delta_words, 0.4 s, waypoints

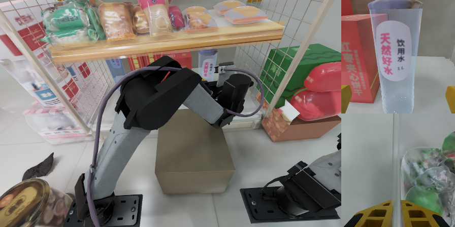R 539 483 122, 61 70 -37, -40 -14 -91, 5. L 149 324 508, -11 1 99, 99 2 10, 94. Camera 481, -7 70 71, 100 9 0

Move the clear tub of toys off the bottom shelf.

R right 1 up 2 tipaway 0 close 5 L right 0 tipaway 0 open 1
